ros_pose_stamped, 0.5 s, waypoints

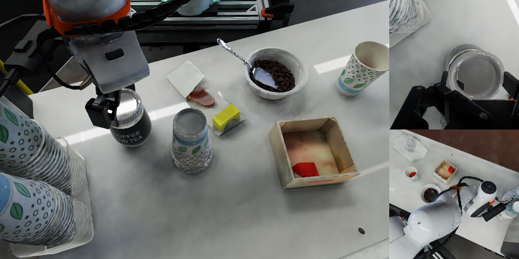R 482 -127 124, -2 -12 -99, -97 25 -1, 77. Camera 745 21 532, -46 -1 -89, 0 100 -2
pose: {position: {x: 0.4824, y: -0.1269, z: 0.1238}, orientation: {x: 0.612, y: -0.788, z: 0.042, w: 0.045}}
gripper: {position: 0.0774}

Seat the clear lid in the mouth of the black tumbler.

pose: {position: {x: 0.4836, y: -0.1276, z: 0.1152}, orientation: {x: 0.612, y: -0.788, z: 0.043, w: 0.044}}
gripper: {position: 0.0588}
